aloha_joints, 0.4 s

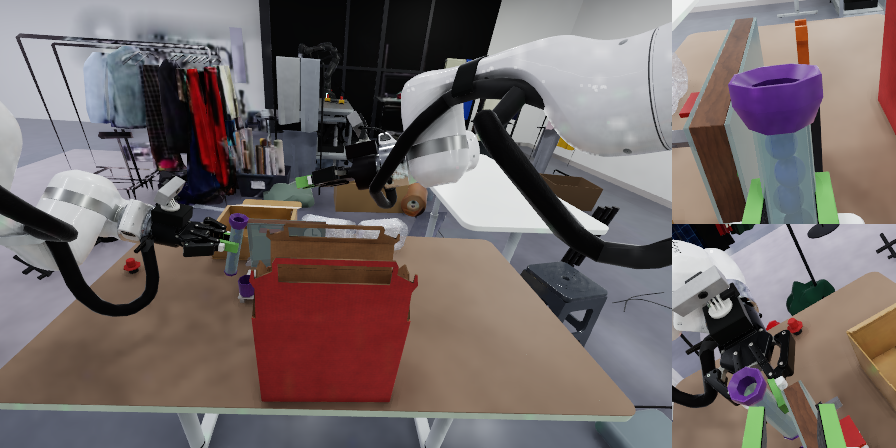R joints 1 12 29 -106 85 134 -85, 579 69 296, 13 95 -29, 88 -25 -40, 31. L joints -11 13 20 -124 -78 90 139, 533 225 159, 1 -97 -22, -100 -1 1, 27. Camera -19 17 532, 87 -3 -49, -1 -100 6
[-0.186, 0.226, 0.351, -2.160, -1.368, 1.579, 2.420, 0.31, 0.023, 0.212, 0.512, -1.848, 1.490, 2.342, -1.475, 0.35]

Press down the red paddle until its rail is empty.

[-0.139, 0.349, 0.315, -2.176, -1.523, 1.392, 2.551, 0.00, -0.065, 0.261, 0.515, -1.885, 1.684, 2.069, -2.037, 0.52]
